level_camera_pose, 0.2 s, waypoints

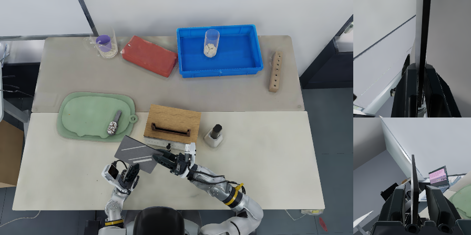R -68 826 192, -88 -30 37, 14 59 79, 20. L -135 873 169, 45 -75 48, -14 -60 -79, 5. Camera 1085, -1 94 35, 100 1 0
R483707298412470537514559579020 L466718292545425548486440421005

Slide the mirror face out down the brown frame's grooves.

R482707298412470537513559580022 L466718292545425548487441421000
